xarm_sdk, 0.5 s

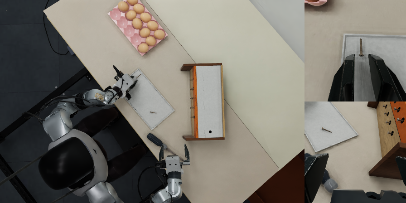R 282 -163 113, 50 71 -49, 85 -50 16, 82. L 301 155 25, 78 12 -62, 15 -99 0, 17. Camera 288 -3 1221, 2 3 -100, 83 -56 0
right.set_servo_cartesian([281.7, -163.3, 112.5, 162.5, -58.9, 74.9])
right.set_gripper_position(850)
left.set_servo_cartesian([301.3, 154.8, 25.1, -179.6, -52.0, 8.1])
left.set_gripper_position(176)

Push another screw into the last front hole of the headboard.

right.set_servo_cartesian([281.6, -163.2, 112.6, 162.5, -58.9, 74.9])
left.set_servo_cartesian([310.2, 156.6, 14.7, -179.4, -52.5, 7.9])
left.set_gripper_position(162)
